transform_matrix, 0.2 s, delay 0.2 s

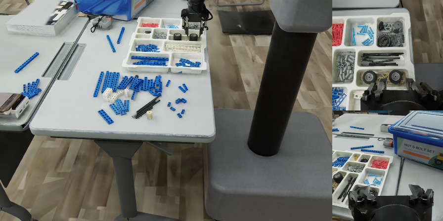R 290 -334 122, 78 19 -60, 23 -97 -1, 88. L 297 -123 40, -1 -34 -94, -100 2 1, 38. Camera 326 934 568, 5 -77 -64, -100 -7 0
right matrix: 0.585 0.235 0.777 0.290 0.132 -0.972 0.195 -0.334 0.801 -0.012 -0.599 0.122; gripper: 0.088
left matrix: -0.011 -1.000 -0.013 0.297 -0.941 0.015 -0.338 -0.123 0.338 0.009 -0.941 0.040; gripper: 0.038

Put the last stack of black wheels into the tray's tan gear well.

left matrix: -0.018 -1.000 -0.016 0.297 -0.942 0.022 -0.336 -0.115 0.336 0.009 -0.942 0.093; gripper: 0.078
